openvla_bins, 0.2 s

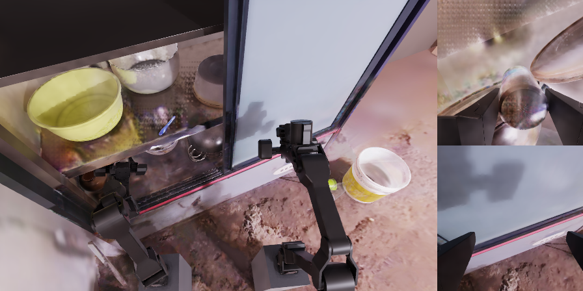R 217 -8 803, -6 -24 97, 100 -6 5, 86. L -390 30 911, -19 -89 42, 89 2 45, 40. Camera 932, -1 -57 -82

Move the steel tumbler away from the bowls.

128 128 128 128 128 128 255 131 134 124 127 133 125 100
